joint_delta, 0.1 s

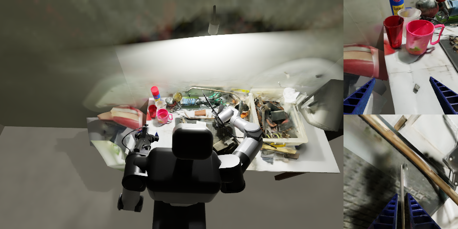R joints -64 -54 80 -67 -70 54 -93, 460 -341 21, 22 -9 -97, 64 -74 21, 20. L joints 26 12 -5 -134 12 45 95, 345 230 124, 82 -10 -56, -14 -99 -3, 103. Camera -164 38 1369, 47 2 -88, 3 -100 -1

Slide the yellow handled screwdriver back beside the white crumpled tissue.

R497493500487501507507501
